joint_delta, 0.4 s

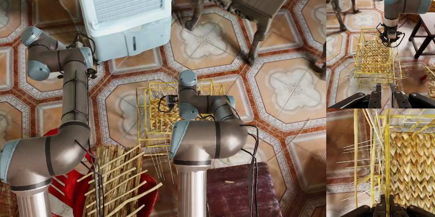R joints 85 -26 71 -131 -90 86, 746 -139 257, -7 0 -100, 100 -1 -7, 7. L joints 94 -35 47 -97 -126 -85, 813 240 563, -4 -59 -81, -100 0 4, 17. Camera -104 19 1936, 47 -3 -88, -7 -100 0

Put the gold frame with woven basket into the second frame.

R505563538349506504493 L500500500500500500499
